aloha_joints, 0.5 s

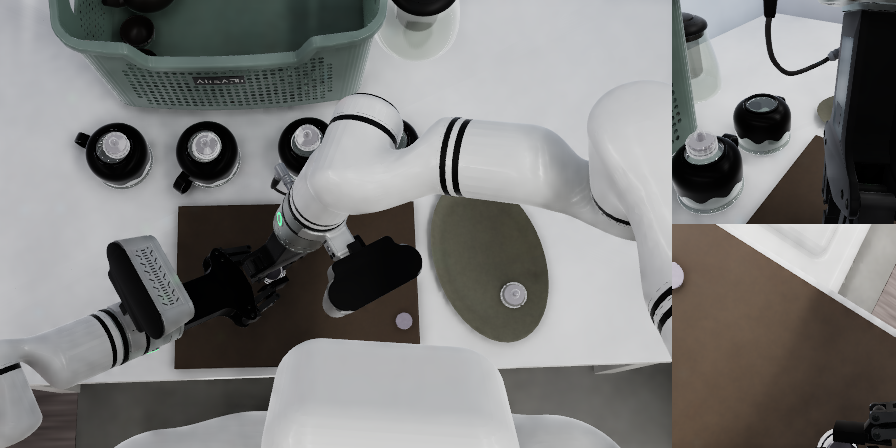R joints 80 113 -150 -59 -93 -55 40, 257 86 85, -9 28 -95, -47 83 29, 26. L joints -10 -80 160 87 158 -14 -191, 253 91 77, 40 -72 -57, -87 -49 0, 24. Camera 71 21 1014, 24 -1 -97, -4 -100 0
[-0.176, -1.389, 2.796, 1.526, 2.760, -0.247, -3.329, 0.41, 1.397, 1.964, -2.623, -1.029, -1.625, -0.960, 0.693, 0.45]

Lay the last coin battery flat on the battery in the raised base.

[-0.176, -1.389, 2.796, 1.526, 2.760, -0.247, -3.329, 0.29, 1.379, 1.831, -2.603, -1.162, -1.599, -1.014, 0.701, 0.43]
